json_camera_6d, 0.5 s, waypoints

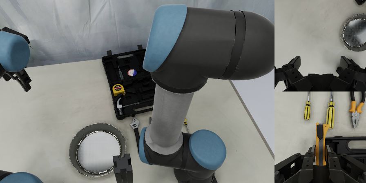R 153 9 999, 4 76 65, -97 19 -17, 21. L -394 -27 705, -1 63 78, 87 38 -30, 85. Camera 883, 1 -61 -80
{"right": {"position": [0.153, 0.009, 0.999], "rotation": [0.252, 0.624, -0.740, -0.967, 0.191, -0.168], "gripper": 0.021}, "left": {"position": [-0.394, -0.027, 0.705], "rotation": [0.488, -0.677, 0.551, 0.873, 0.385, -0.300], "gripper": 0.085}}

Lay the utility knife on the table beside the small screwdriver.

{"right": {"position": [0.301, 0.102, 0.951], "rotation": [0.228, 0.617, -0.753, -0.973, 0.178, -0.149], "gripper": 0.000}, "left": {"position": [-0.394, -0.027, 0.705], "rotation": [0.488, -0.677, 0.551, 0.873, 0.385, -0.300], "gripper": 0.085}}
